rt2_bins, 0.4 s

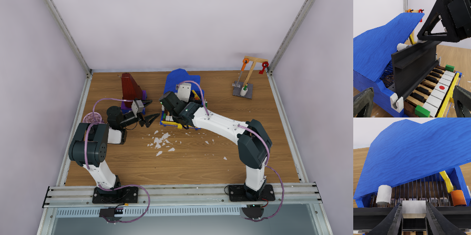R 397 -7 198, 84 -11 -53, -15 -99 -2, 22. L 361 134 169, 44 -90 0, -90 -44 2, 79. Camera -146 26 968, 50 0 -87, -1 -100 -1

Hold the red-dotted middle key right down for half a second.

0 128 128 128 129 128 128 142 128 128 128 128 128 128 27
